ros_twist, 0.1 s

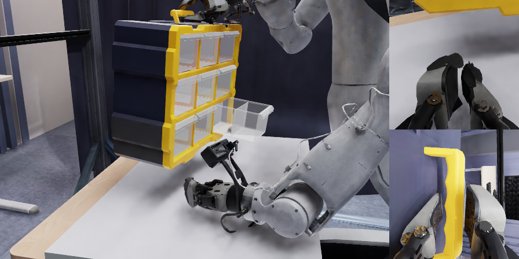R 423 86 425, 78 52 -35, 46 -8 89, 22. L 361 271 51, 92 -37 -10, -37 -93 0, 0. Camera 162 1036 429, 23 -93 -29, -97 -24 0

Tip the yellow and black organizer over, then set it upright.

right_twist: {linear: {x: 0.000, y: 0.000, z: 0.000}, angular: {x: 0.00, y: 0.00, z: 0.00}}
right_gripper: {position: 0.000}
left_twist: {linear: {x: 0.157, y: -0.032, z: 0.018}, angular: {x: -0.02, y: -0.06, z: -0.01}}
left_gripper: {position: 0.000}
